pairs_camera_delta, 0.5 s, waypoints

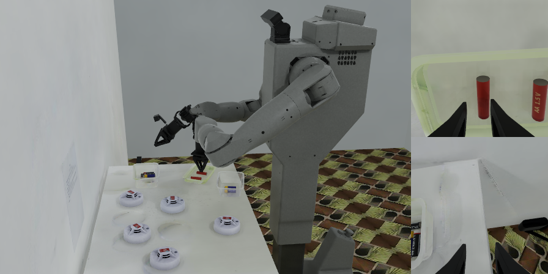R -234 30 2158, -74 65 19, 2 -25 97, 29. L -16 146 2085, 2 94 34, -36 33 -87, 24. Base. Camera 884, 0 -94 -34

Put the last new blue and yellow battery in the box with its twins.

R: position x=+0 y=+0 z=+0 rotation rx=+0.0 ry=+0.0 rz=-0.1 grip=+2 | L: position x=-37 y=-60 z=-28 rotation rx=-0.2 ry=-5.4 rz=-1.8 grip=+1 | base forward=+0 left=+0 turn_left=+0.0
